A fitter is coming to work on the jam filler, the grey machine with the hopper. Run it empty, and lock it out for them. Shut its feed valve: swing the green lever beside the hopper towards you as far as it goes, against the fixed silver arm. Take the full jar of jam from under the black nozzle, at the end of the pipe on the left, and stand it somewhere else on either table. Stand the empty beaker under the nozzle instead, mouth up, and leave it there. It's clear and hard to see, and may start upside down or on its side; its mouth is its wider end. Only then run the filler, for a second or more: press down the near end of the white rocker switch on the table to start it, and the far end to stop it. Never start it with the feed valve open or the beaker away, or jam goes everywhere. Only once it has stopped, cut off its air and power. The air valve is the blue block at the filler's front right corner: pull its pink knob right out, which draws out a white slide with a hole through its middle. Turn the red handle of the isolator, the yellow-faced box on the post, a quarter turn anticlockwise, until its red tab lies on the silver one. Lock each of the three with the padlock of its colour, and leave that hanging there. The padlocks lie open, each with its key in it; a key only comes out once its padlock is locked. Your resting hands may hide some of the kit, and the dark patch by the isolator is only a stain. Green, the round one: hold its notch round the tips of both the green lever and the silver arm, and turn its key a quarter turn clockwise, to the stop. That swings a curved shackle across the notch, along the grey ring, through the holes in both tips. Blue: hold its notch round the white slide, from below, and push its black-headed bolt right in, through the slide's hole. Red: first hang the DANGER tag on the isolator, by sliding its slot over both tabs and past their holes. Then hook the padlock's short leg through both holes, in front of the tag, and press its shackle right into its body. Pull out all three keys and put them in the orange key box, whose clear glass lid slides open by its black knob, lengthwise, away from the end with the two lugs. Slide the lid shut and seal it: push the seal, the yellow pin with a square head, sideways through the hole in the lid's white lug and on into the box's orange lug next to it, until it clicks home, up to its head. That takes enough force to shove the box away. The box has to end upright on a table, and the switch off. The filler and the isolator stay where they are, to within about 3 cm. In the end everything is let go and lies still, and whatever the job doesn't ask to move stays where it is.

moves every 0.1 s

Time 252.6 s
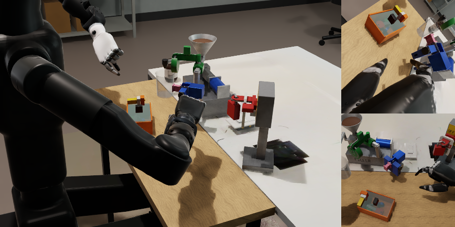C529 R503662543472558576554444563044e498633438 L454655604553585506510501400034e386581642

R503507494
R503506494501502500500
R503506495501503500500
R503507495 Le504494498
R502504497 Le503494498
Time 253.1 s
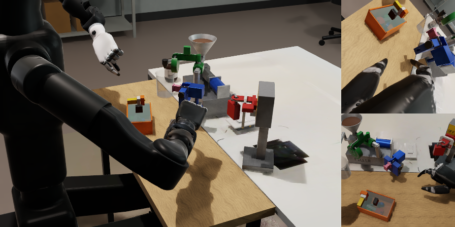C529 R505665541474558577556443561044e497635437 L454655604553585506510500401034e387580641

R501502498
hold
hold
R497488510502499497460
R493478519502497494460
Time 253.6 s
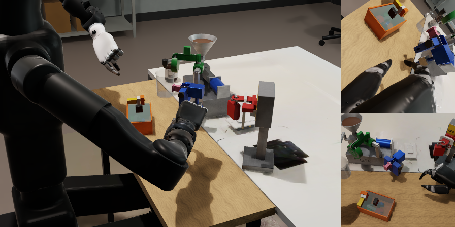C529 R505664542476558578555442560013e497634438 L454655604553585506510501401034e387579641

R492467532503496490481
R493459542504495486500
R496457548504495485500
R500458551504496484500
R503465547504497485500e510496541
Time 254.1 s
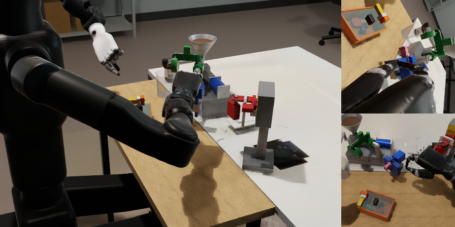C529 R505647561486559579536428560000e504630452 L454655604553584506510501400034e387579641

R504473542504497488500e506500538
R504480537503498490500
R504485537503499490500
R505485539503500489500
R505487540503500490500
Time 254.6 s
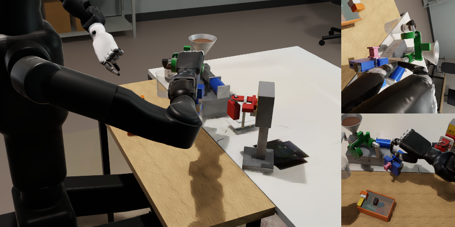C529 R510640578498557582522420556000e505630468 L454655604553584506510501401034e387579641

R501489527503499494500e498504526
R500492528503500494500e495507527
R502496533503502492500
R501498540502502491500
R497496528502500495500
